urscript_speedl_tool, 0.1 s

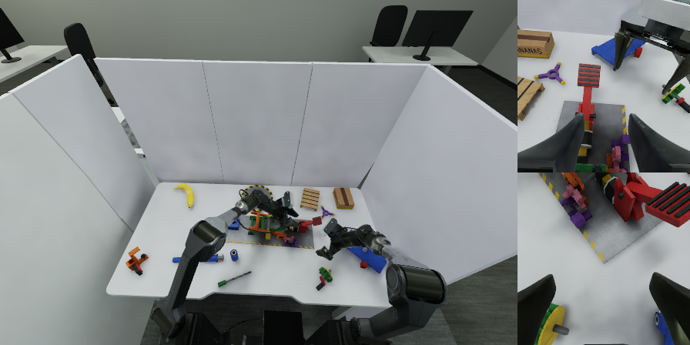R 278 856 384, -41 87 26, 63 6 77, 99. L 159 799 467, 81 58 -9, -5 -8 -100, 45. Camera 944, 0 73 68, 100 0 0

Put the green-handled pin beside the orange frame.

speedl(in_tool([-0.153, 0.209, -0.087, -0.22, -0.05, 0.15]), a=5) # right
rq_move(0) # right
speedl(in_tool([-0.193, 0.166, -0.075, 0.01, -0.78, -0.44]), a=5) # left
rq_move(155) # left
